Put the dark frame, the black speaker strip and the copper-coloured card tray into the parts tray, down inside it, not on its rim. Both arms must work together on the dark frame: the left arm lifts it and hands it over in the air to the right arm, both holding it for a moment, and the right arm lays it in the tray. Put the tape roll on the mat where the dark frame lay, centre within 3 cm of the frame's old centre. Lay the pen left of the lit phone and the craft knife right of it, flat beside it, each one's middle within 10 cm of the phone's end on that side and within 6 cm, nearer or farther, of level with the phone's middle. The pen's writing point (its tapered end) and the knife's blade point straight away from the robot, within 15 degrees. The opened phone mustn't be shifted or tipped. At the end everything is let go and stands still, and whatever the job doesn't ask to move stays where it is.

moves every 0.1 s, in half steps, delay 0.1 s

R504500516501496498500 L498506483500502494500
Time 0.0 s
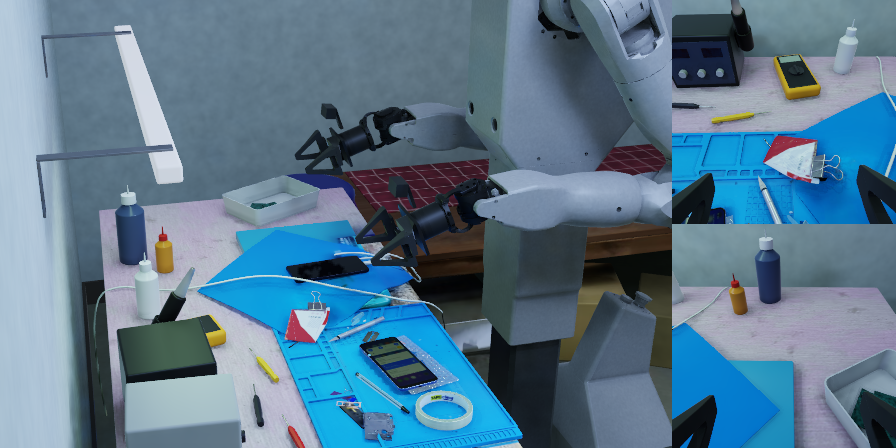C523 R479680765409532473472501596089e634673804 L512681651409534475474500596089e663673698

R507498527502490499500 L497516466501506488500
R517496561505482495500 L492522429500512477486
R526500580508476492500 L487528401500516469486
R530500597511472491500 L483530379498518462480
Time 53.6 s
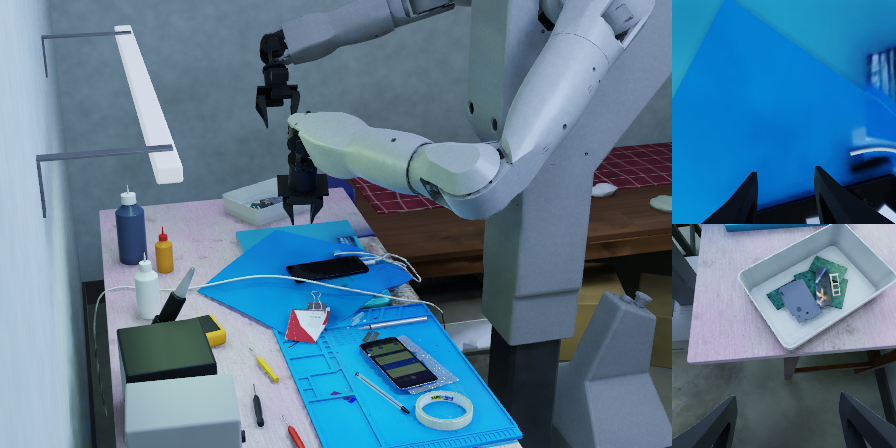C523 R463683844512573432402500482063e561614886 L482698722497596528600501508036e561643630

L573502294480502497500e601444372
L573502294480502497500e605442379
L575502294480504497500e610440387
L574502296482504497500e613438396
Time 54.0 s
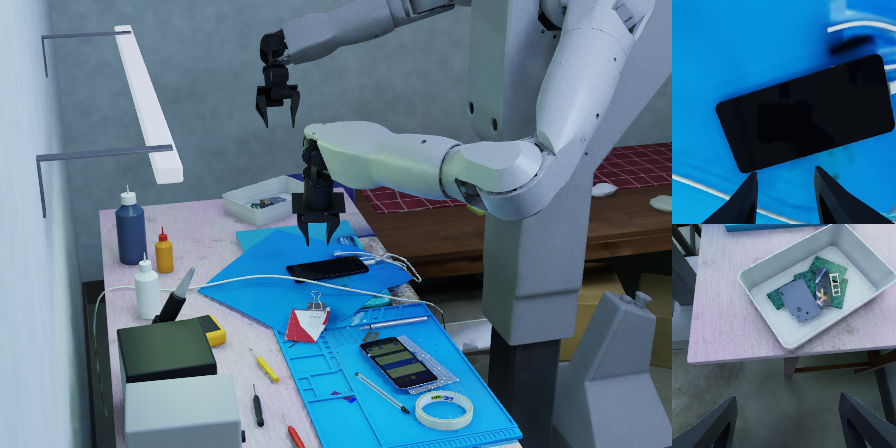C523 R463683844512573432402500482063e561614886 L491698695497598519600501506036e574636613

L574502298482502497500e615436405
L575504301482502497500e616436416
L575504301482500497500e616436424
L573506306485498496500e613438433
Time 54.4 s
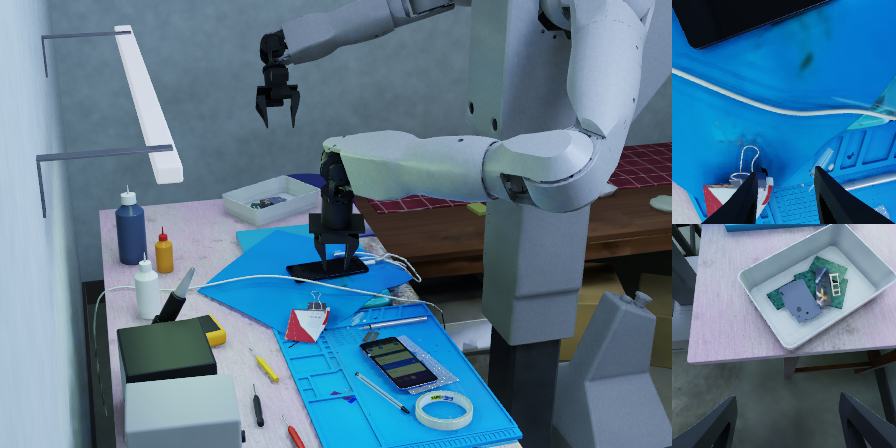C523 R463683844512573432402500482063e561614886 L500698667498599511600502504036e589627600

L574506313488492497500e613438444
L570508318490488497500e608440453
L570510326495484496500e602442461
L569510338495484495500e589444468
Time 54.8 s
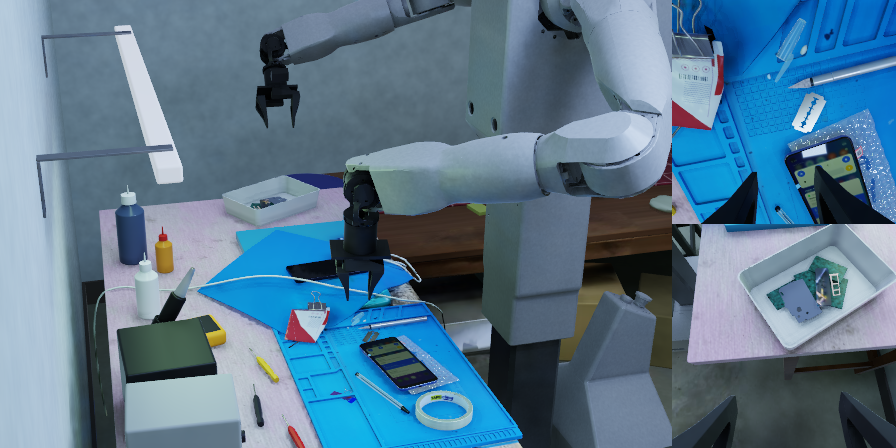C523 R463683844512573432402500482063e561614886 L510699636498600505600502507036e607617591

L563512345495484496500
L557510358497486497500
L554508363499486498500
L554508363497486497500
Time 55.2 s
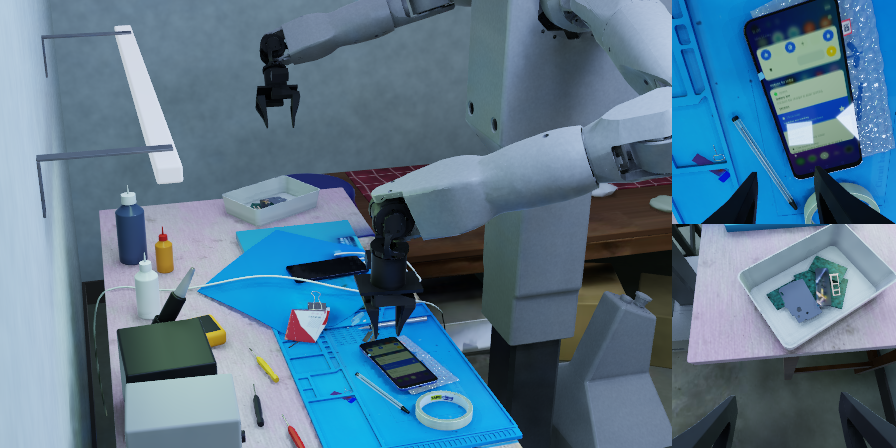C523 R463683844512573432402500482063e561614886 L521700607499600502599501516036e621608586

L551508373496488499500
L547510382496488499500
L535520418499490498500
L523528446499494498500
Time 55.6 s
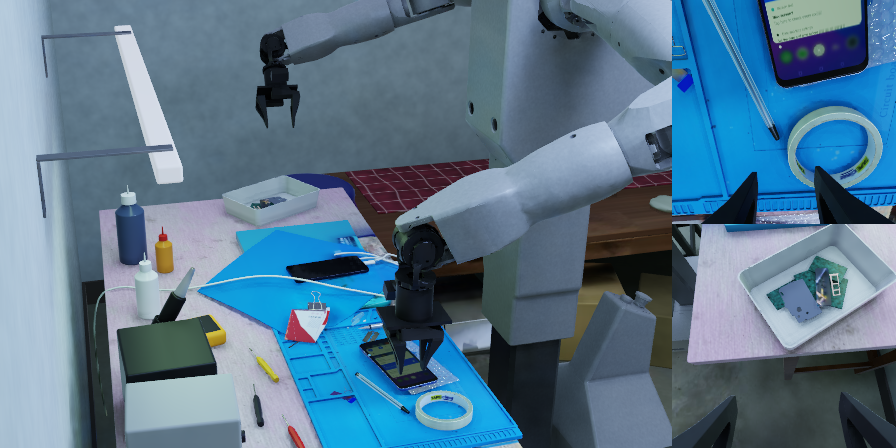C523 R463683844512573432402500482063e561614886 L530702583499600500597501524036e628602585

L512536480
L506542500
L505530505
L502514507
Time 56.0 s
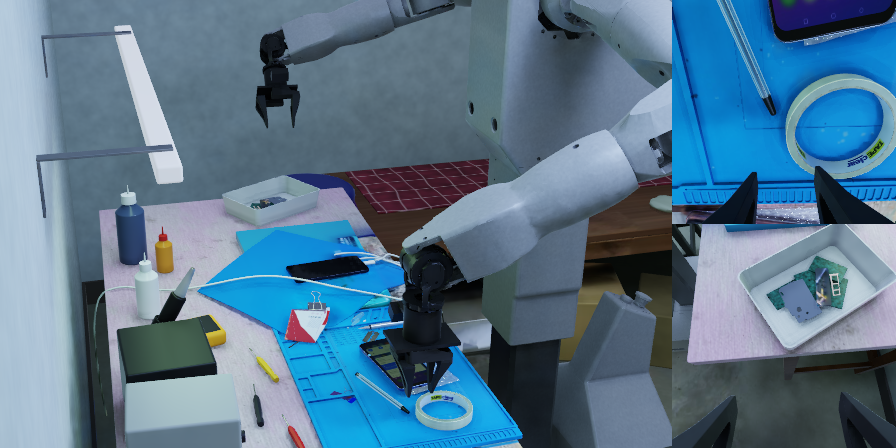C523 R463683844512573432402500482063e561614886 L532708577500600499597501526036e628603585

L501502502
hold
Le505508504
L502506499502492501500
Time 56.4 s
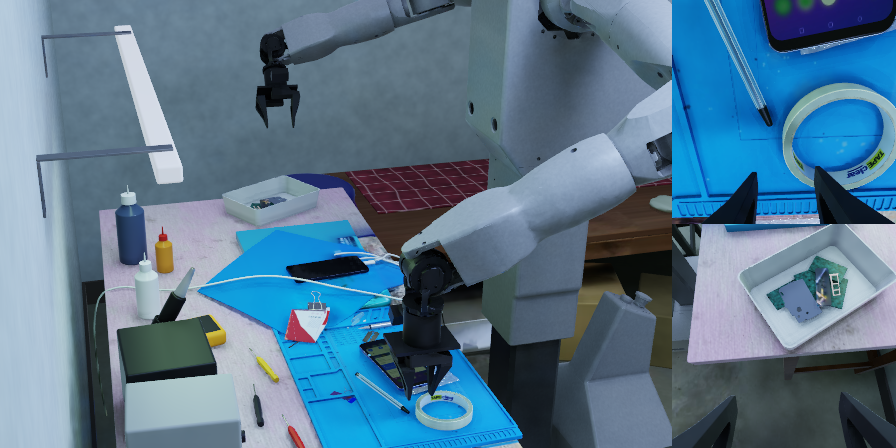C523 R463683844512573432402500482063e561614886 L531709578499600500597501526036e628604585

L509516496501484498500
L515524498501476496500
L507522496502472501500
L503518497502480501500
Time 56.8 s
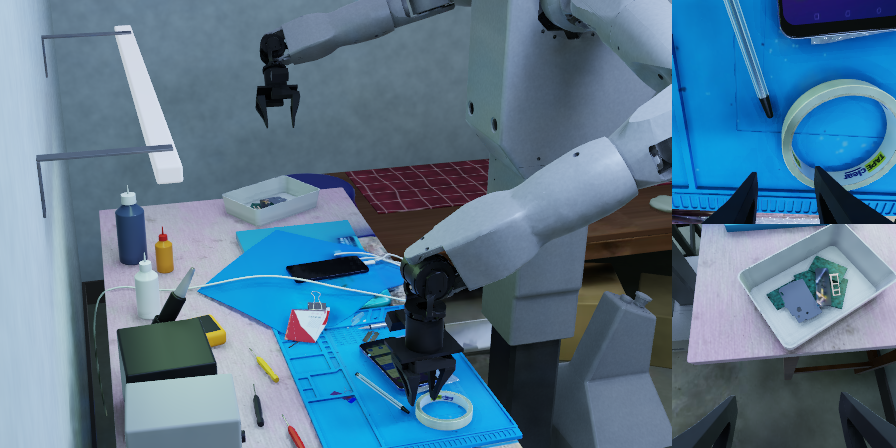C523 R463683844512573432402500482063e561614886 L533711576500600500593500537036e628605586

L504518495500490500500
L500520500
L499522504
L499522504
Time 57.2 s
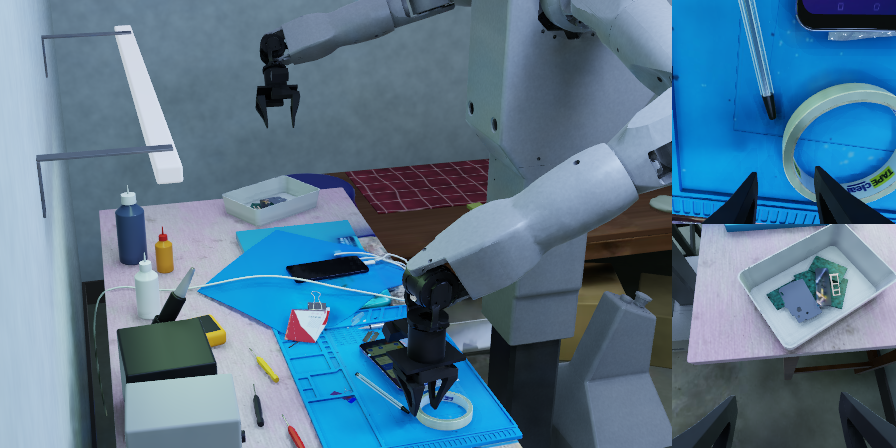C523 R463683844512573432402500482063e561614886 L533714575499600500590501543036e628607586

L499522504
L499516502
L501508504
L499502504500500500465
